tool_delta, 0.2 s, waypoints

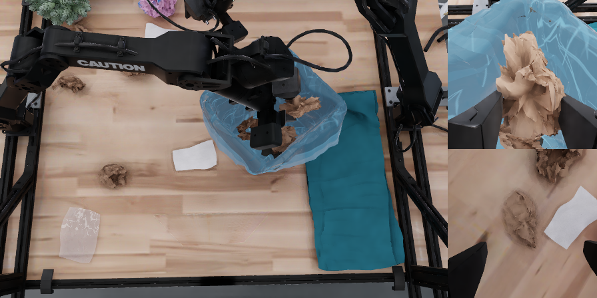R -48 753 474, -45 88 -16, -60 -17 78, 74. L 128 653 242, 71 70 -3, -4 0 -100, 37. Camera 875, 1 97 24, 100 -1 0

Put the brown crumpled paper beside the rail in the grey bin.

R500500500500500500501 L501498512501501498533
